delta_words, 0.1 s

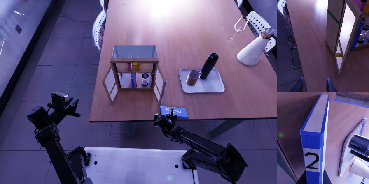R 193 900 352, 26 62 74, 6 -78 63, 16. L -336 668 349, 32 34 89, 94 1 -34, 27. Camera 962, -2 86 51, 100 2 0

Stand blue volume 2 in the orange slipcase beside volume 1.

R left 2 up 4 away 3 tipaway 1 tipleft 1 close 16 L right 0 tipaway 0 open 1
